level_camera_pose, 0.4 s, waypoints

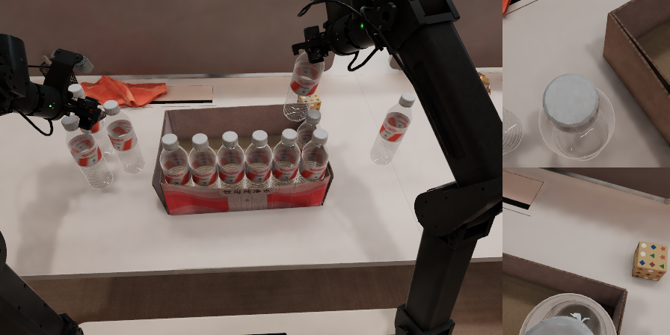R 132 351 597, -30 62 73, 93 0 38, 32. L -331 471 541, 29 72 63, 91 -1 -41, 54. Camera 714, 1 77 64, 100 -1 0
R533588399470562573593500538032 L417618385529572563591499459054

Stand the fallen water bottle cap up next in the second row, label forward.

R515597397470565569592501539021 L417618385529572564591499459055
